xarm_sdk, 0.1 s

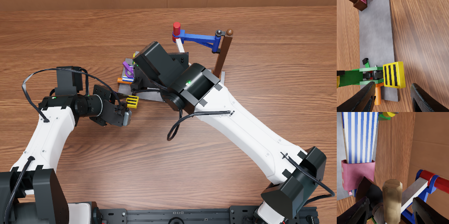R 376 6 254, 67 -4 -74, 74 3 67, 51. L 330 158 117, 31 -63 -71, -79 24 -56, 39. Camera 27 32 912, 33 -1 -95, -2 -100 0
right.set_servo_cartesian([375.8, 6.2, 253.9, 137.6, 2.7, 89.8])
right.set_gripper_position(463)
left.set_servo_cartesian([329.8, 157.9, 116.7, -141.8, -25.2, -125.0])
left.set_gripper_position(354)

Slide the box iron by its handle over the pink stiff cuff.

right.set_servo_cartesian([366.2, 4.8, 265.2, 137.4, 2.5, 89.7])
right.set_gripper_position(467)
left.set_servo_cartesian([336.1, 165.9, 154.6, -136.5, -21.8, -128.1])
left.set_gripper_position(364)
